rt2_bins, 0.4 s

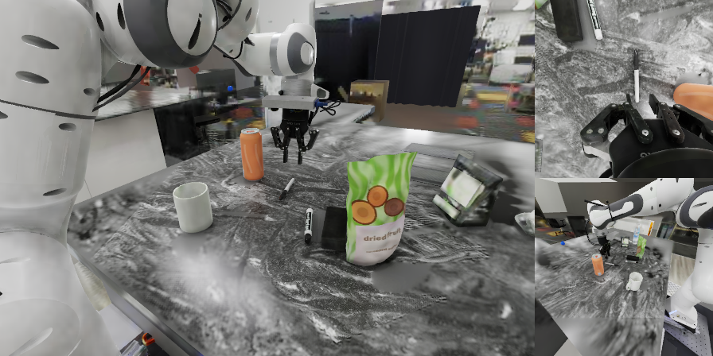R 618 81 81, -20 -6 -98, -31 95 0, 40. Camera 33 -367 383, 65 62 -44, 67 -74 -5

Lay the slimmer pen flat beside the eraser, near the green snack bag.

0 128 128 127 128 128 128 144
